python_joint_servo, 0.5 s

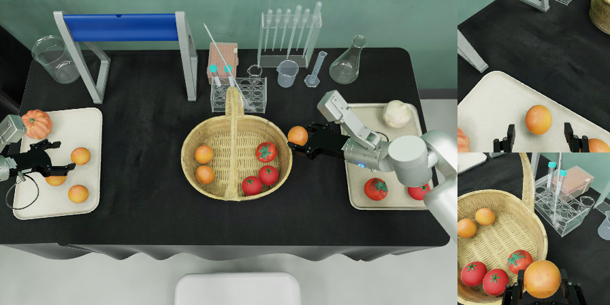R joints 33 62 -45 -104 50 33 26, 468 -148 136, 45 64 -62, 82 -58 0, 49. L joints -32 77 51 -71 -45 0 -54, 432 441 76, 46 -54 -71, -76 -66 0, 69. Camera 153 -1 857, 35 3 -93, 3 -100 -2
right.servo_j([0.579, 1.087, -0.785, -1.816, 0.871, 0.581, 0.448])
right.gripper.move(0.049)
left.servo_j([-0.562, 1.345, 0.893, -1.232, -0.789, -0.004, -0.935])
left.gripper.move(0.069)

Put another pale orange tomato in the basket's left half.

right.servo_j([0.568, 0.899, -0.803, -1.763, 1.061, 0.733, 0.430])
right.gripper.move(0.007)
left.servo_j([-0.575, 1.210, 0.921, -1.128, -0.718, -0.032, -0.901])
left.gripper.move(0.030)
